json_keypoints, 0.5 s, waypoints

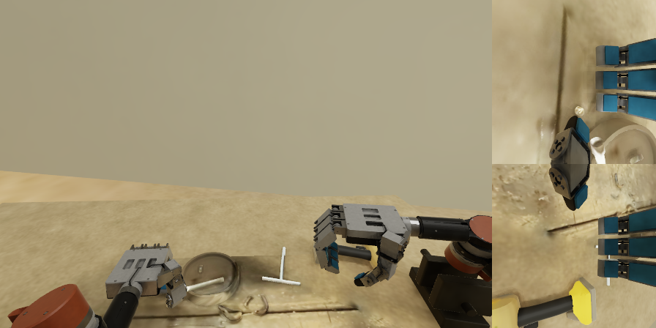R 536 -235 119, 0 0 -100, -75 -66 0, 30, tips -99 -65 136, -97 -108 134, -71 -124 130, -45 -139 126. L 559 198 21, -3 0 -100, 80 61 -3, 20, tips -99 69 133, -91 102 127, -64 115 124, -36 127 115. Base. Camera 113 0 547, 94 0 -35, 0 -100 0
{"right": {"points": [535.9, -235.4, 239.3, 555.0, -218.4, 119.4, 517.0, -251.5, 119.3], "thumb": [-98.7, -64.8, 136.5], "index": [-97.1, -108.1, 133.8], "middle": [-71.1, -124.0, 130.2], "ring": [-44.7, -138.9, 126.0]}, "left": {"points": [562.5, 198.5, 141.1, 574.7, 210.1, 20.6, 542.9, 185.9, 21.7], "thumb": [-99.3, 69.4, 133.1], "index": [-91.0, 102.3, 127.3], "middle": [-63.7, 115.4, 123.9], "ring": [-35.9, 126.7, 115.2]}, "base": [0.0, 0.0, 0.000]}

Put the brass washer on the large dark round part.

{"right": {"points": [535.9, -235.5, 239.3, 555.1, -218.3, 119.4, 516.7, -251.8, 119.3], "index": [-96.7, -107.5, 133.4], "middle": [-70.8, -123.5, 129.8], "ring": [-44.4, -138.3, 125.6]}, "left": {"points": [561.2, 199.1, 130.9, 574.7, 211.8, 10.4, 540.3, 185.6, 11.6], "thumb": [-99.3, 69.6, 132.9], "ring": [-35.5, 126.0, 114.6]}}
